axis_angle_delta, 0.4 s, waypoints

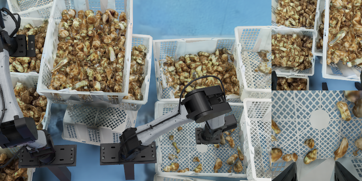R 104 -489 180, 4 -4 -100, -4 -100 4, 45. L 276 197 702, 49 1 -87, 1 -100 -1, 98. Camera -352 -164 1627, 44 -2 -90, -4 -100 0

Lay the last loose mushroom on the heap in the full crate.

right position: -3.7 1.7 -3.6; rotation: 0.70 0.68 0.24 4.4; gripper: 4.6
left position: 0.0 0.0 0.0
